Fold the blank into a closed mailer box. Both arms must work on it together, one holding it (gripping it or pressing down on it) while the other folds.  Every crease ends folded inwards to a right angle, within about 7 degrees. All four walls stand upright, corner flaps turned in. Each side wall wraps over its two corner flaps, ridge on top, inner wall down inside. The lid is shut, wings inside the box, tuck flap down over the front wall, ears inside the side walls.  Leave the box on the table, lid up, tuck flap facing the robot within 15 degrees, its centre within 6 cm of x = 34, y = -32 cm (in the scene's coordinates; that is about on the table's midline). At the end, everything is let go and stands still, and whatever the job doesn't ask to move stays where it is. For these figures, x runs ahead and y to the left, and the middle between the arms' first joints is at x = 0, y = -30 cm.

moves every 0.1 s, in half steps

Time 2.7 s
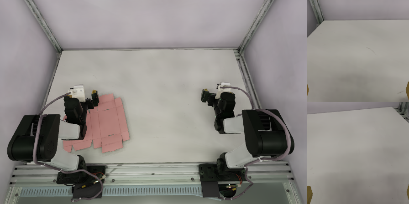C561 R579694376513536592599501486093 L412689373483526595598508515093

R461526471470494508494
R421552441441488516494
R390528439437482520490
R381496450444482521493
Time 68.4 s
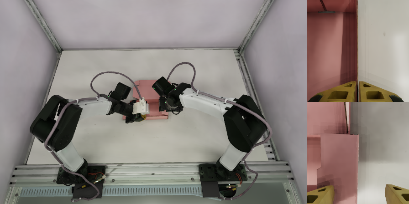C561 R519698355499594535600500502049 L490705344570571500501499400001

R500500511
R500498508
hold
hold
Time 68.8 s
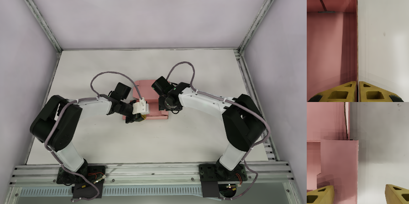C561 R519697357500593537600499501049 L490705344570571500501499400001

hold
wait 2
R487498502500498517500
R475498506501496534500
R476498502500496544500
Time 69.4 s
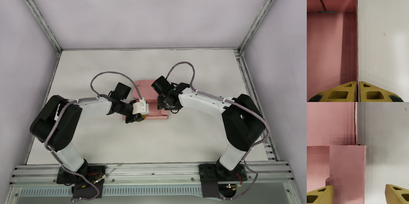C561 R516698358495592538600505502049 L490705344570571500501499400001

R484498493497494547500
R487488493498494548500
R482482496501494551500
R479484496504492551500
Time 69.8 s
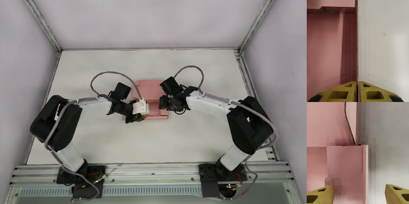C561 R517700358479590537597523500049 L490705344570571500501499400001

R480488495504492551500
R483490495503492549500
R484488496503494549500
R480486495502496544500
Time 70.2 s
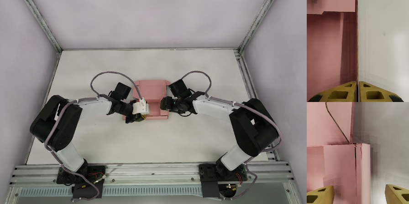C561 R517703358465586537592539499049 L490705344570571500501499400001

R476486493502496538500
R467482491502496530500
R467484491502496524500
R473488488500496517500
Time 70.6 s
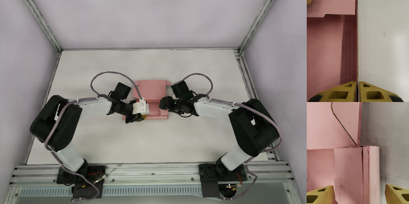C561 R515703359457582538588547498049 L490705344570571500501499400001

R481496485497496511500
R492504479496494499493
R501510479496496490493
R508514480494496478489
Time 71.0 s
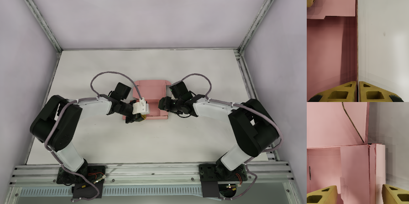C561 R513703358458582538589546499041 L490705344570571500501499400001

R515518484495498468492
R517516485495498462493
R515516484496496460500
R517514485495496459495
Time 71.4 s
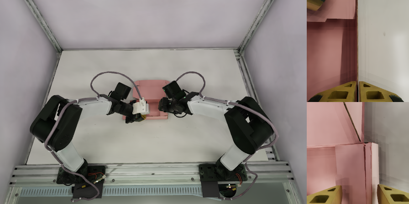C561 R514704358472588539595531498032 L490705344570571500501499400001

R517516485495496459500
R517516485495496459495
R517516485495496459500
R515518487495496462500
